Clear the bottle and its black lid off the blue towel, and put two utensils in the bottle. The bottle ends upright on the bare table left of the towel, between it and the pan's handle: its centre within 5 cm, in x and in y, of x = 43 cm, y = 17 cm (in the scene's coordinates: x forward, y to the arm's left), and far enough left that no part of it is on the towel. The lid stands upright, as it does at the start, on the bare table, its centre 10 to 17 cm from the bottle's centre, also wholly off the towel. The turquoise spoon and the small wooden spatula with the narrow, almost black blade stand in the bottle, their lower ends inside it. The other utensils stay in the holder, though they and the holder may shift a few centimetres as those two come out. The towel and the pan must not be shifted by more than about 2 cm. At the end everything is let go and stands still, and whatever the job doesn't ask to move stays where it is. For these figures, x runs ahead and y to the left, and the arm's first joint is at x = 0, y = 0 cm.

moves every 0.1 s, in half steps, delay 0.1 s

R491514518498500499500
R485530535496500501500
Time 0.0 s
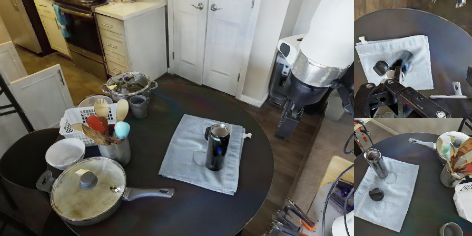C540 R565595357503598521453520414088e669523286

R475546557493502502500
R471558574493502502500
R471560581492500499500
R467560584492500497500
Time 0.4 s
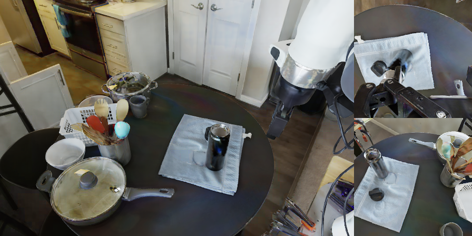C540 R562600363501598519452517414088e664519289

R467560586492500497500
R462556586492500499500
R462552588492500499500
R461552590492498499500
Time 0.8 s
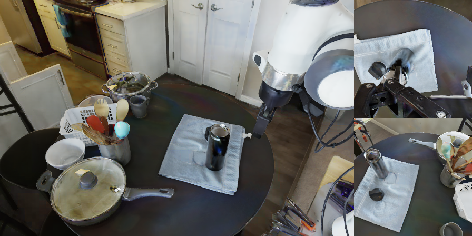C540 R559610373501599514450513414088e653511297

R461552590494498498500
R458554591494498498500
R458556593494498498500
R458556591492498499500
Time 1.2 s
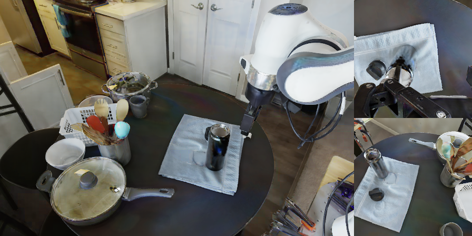C540 R554618383501599510450509414088e640506308

R459556594492500499500
R459558596492500499500
R458558591491500501500
R455556588491500501500
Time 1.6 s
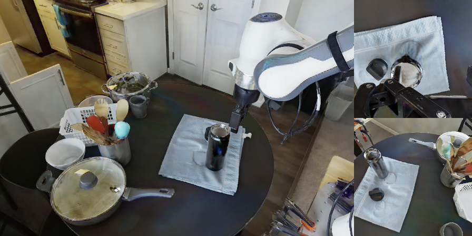C540 R549628395502600506449506414088e626505321

R458552580493500502500
R461544573493500502500
R464536564494498504500
R471526551
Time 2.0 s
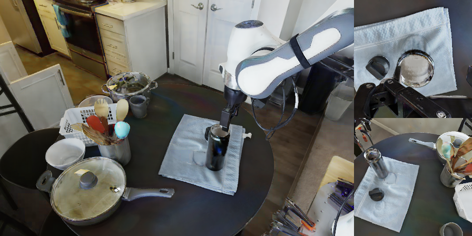C540 R546635403502600503448504415088e617506330

R475518544
R480514537497500503500
R481510534
R484508532
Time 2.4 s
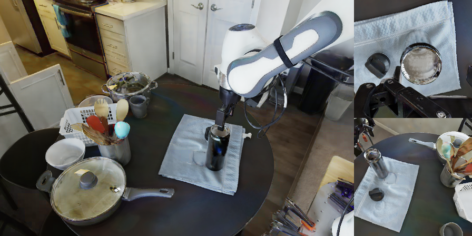C540 R543639408502600501448502415088e612508336

R485508531
R485508529
R485508529
R487506525
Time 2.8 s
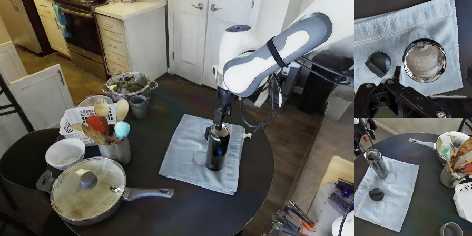C540 R542641410502600500448501415088e609509338

R490502522
R491500518
R492496516
R493496514
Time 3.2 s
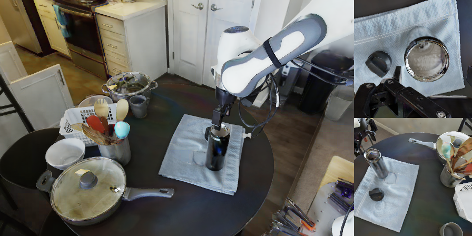C540 R542642411502600500448501415088e608510339

R493494514
R495496513
R497498509
R499500504
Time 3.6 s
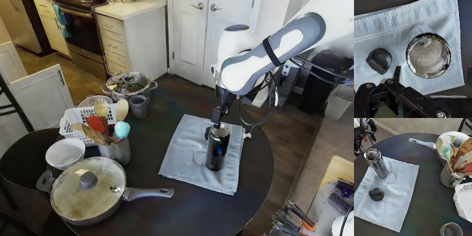C540 R541641413501600500448501414088e608510340

hold
hold
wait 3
R497524497
R494548498
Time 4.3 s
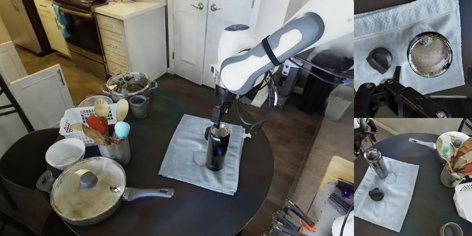C540 R541641414500600501448501414088e607511341

R495570496
R498582495
R498580493
R499570491
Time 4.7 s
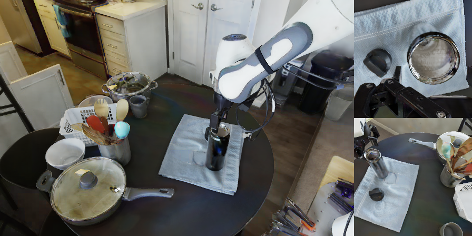C540 R540649414500600501448501415088e604512344

R499546491
R499524491
R499506491
R498496493
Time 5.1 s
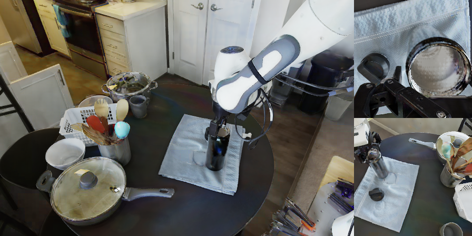C540 R540657414501600500448501415088e600515348

R498494493
R498496493
R500496494
R502496494497500501460
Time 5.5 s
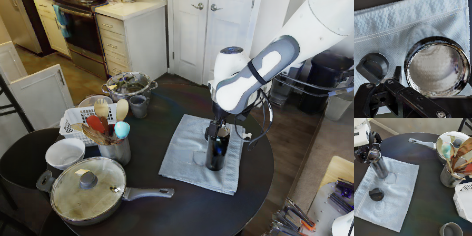C540 R540657414501600500448501414088e600515348

R503496497497500501460
R505496498498500499460
R505496498500500500460
R505496498500500500460
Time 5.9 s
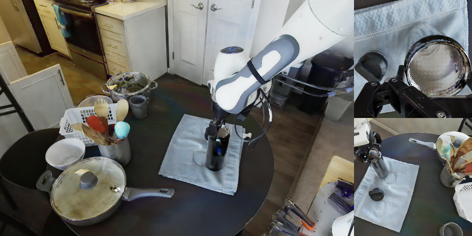C540 R539657413500600500448500414081e600515348

R505496498500500500460
R505496498
R503496499
R502496501
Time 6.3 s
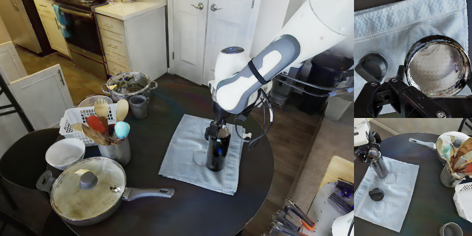C540 R540657413500600500448500414081e600515347

R499496502
R499482502
R499468502
R499454502
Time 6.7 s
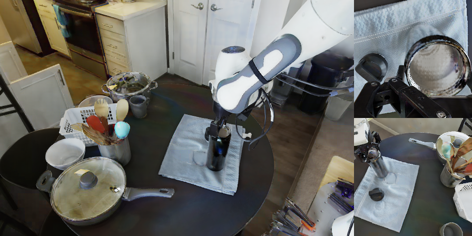C540 R540656413499600500448500414081e601514346

R501446498
R503458499
R503474499
R504490499
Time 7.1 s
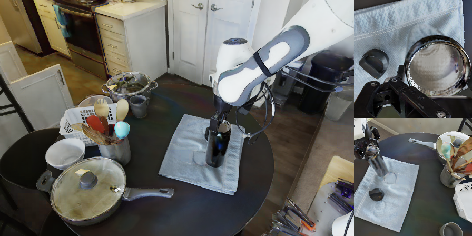C540 R540650413499600500448500414081e603513344

R504500499
R504504499
R504504501
R501502503
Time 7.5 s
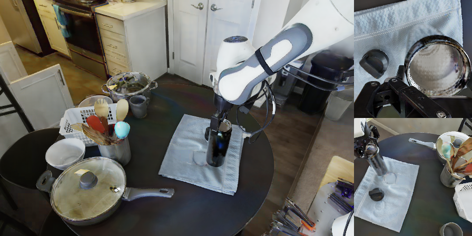C540 R540649413499600500448499414081e604512343

R501502504
R501502504
R499502504
R499502504
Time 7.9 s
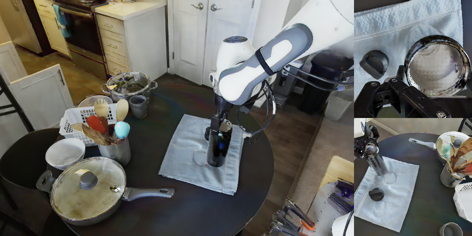C540 R540649413500600500449500414081e604512343

R499502504
R497502503
R497502503
R497502503
R497502503
R497500503
R497500503
R497500503
